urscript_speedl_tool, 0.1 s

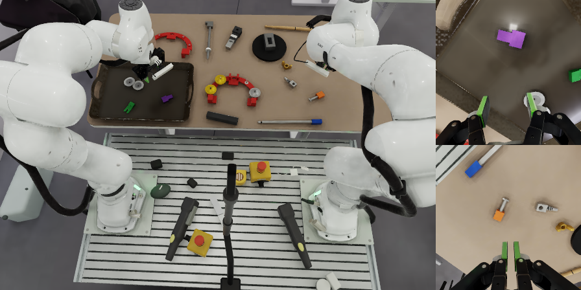R 379 923 711, 5 100 7, -81 0 58, 12. L -267 1003 750, -1 100 -1, -68 -1 -73, 60. Camera 1073, -1 91 41, 100 1 0

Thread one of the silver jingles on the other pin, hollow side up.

speedl(in_tool([0.000, 0.000, 0.000, 0.00, 0.00, 0.00]), a=5) # right
rq_move(219) # right
speedl(in_tool([-0.136, 0.151, 0.061, 0.02, 0.04, 0.02]), a=5) # left
rq_move(82) # left
